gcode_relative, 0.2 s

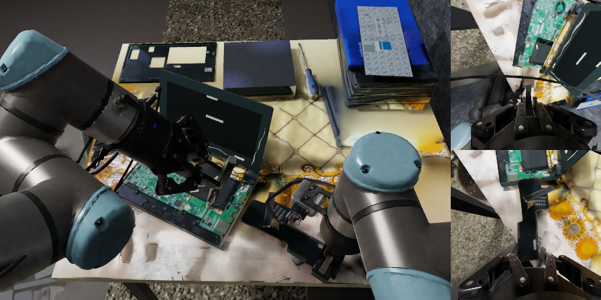R 242 -136 57, 1 1 -100, 82 -57 0, 54. L 319 65 209, 0 -63 -78, 97 -19 15, 20. Camera 1 4 716, 59 7 -81, 4 -100 -6

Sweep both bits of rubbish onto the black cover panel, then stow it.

T1 G91 G1 X27.3 Y-17.1 Z22.0 A0.2 B-0.1 C-1.0 S14.8
T2 G91 G1 X7.6 Y28.0 Z22.1 A3.2 B-2.3 C-2.7 S0.0
